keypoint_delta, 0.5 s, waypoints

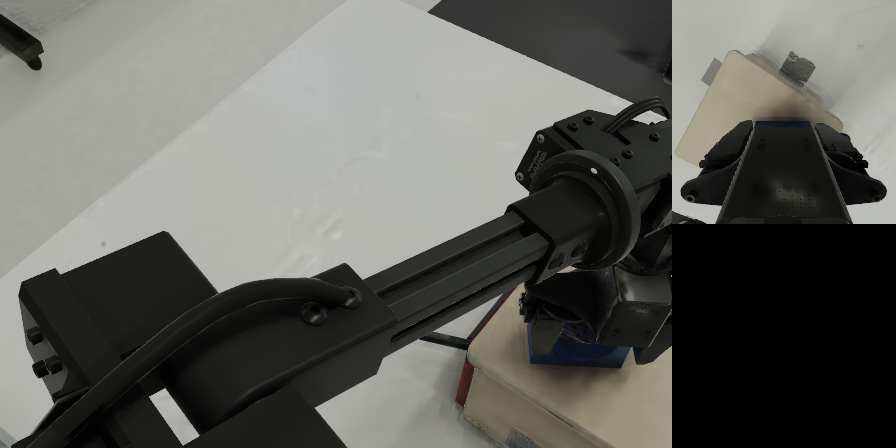R 157 459 273, 0 100 3, -100 -1 6, 51. Camera 619, 0 79 61, 100 0 0

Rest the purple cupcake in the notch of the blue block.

R500433501504500499495500499
